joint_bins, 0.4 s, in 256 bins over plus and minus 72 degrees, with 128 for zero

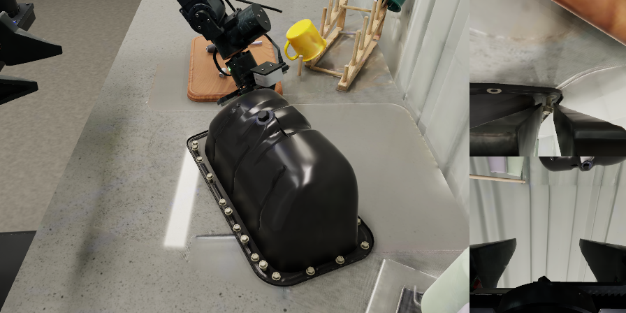R joints -1 4 0 -1 3 -2, 246 -265 298, 99 -6 -10, 6 100 -4, 86. L joints -17 157 105 2 22 35, 559 11 18, 43 -54 -72, 85 52 12, 11. Camera 433 -729 545, 6 76 -64, 100 -7 0

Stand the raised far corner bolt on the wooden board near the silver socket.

128 128 128 128 128 128 255 129 118 118 129 128 129 14
